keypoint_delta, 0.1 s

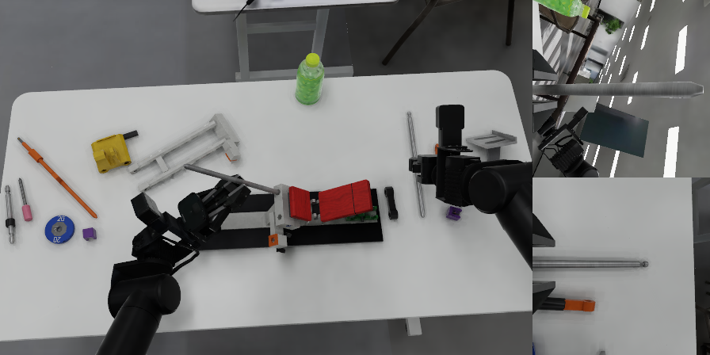R 341 1047 447, -1 87 50, 100 0 2, 33. L -51 941 352, 79 -33 51, 40 -35 -85, 20. Camera 1107, 0 93 37, 100 0 0

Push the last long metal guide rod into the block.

R500509506505501501496501501 L495502497501498497498501504
